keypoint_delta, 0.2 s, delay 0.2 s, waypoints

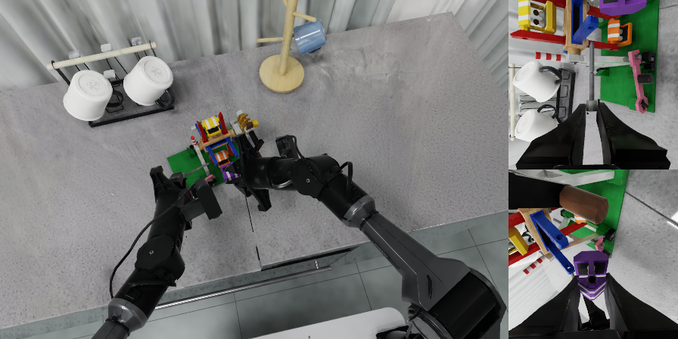R -53 634 264, -70 66 28, 33 64 -69, 25. L -167 645 254, -7 55 83, 27 82 -51, 10. Camera 759, -1 92 40, 100 1 0

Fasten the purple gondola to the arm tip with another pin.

R493490524521539459506502490 L499475515507528471509550467
